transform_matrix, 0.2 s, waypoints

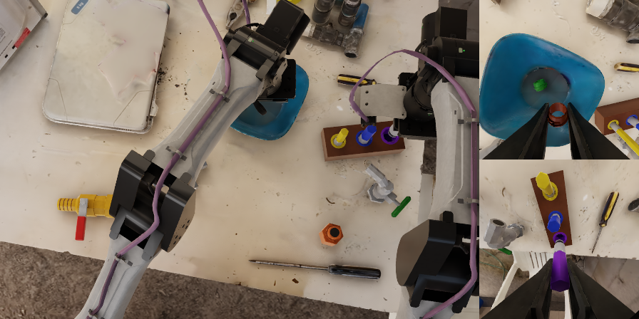R 464 -215 120, 0 -1 -100, 100 10 0, 19. L 503 22 74, 20 -10 -97, 13 -98 12, 25. Camera 142 12 990, 23 4 -97, 17 -99 0
right matrix: -0.095 0.995 0.002 0.464 0.995 0.095 -0.008 -0.215 -0.008 0.001 -1.000 0.120; gripper: 0.019
left matrix: 0.971 0.126 0.204 0.503 0.148 -0.984 -0.096 0.022 0.189 0.123 -0.974 0.074; gripper: 0.025

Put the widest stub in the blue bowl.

right matrix: -0.104 0.995 0.010 0.469 0.995 0.104 -0.007 -0.215 -0.008 0.009 -1.000 0.110; gripper: 0.000
left matrix: 0.968 0.128 0.217 0.504 0.152 -0.983 -0.102 0.024 0.200 0.132 -0.971 0.049; gripper: 0.014
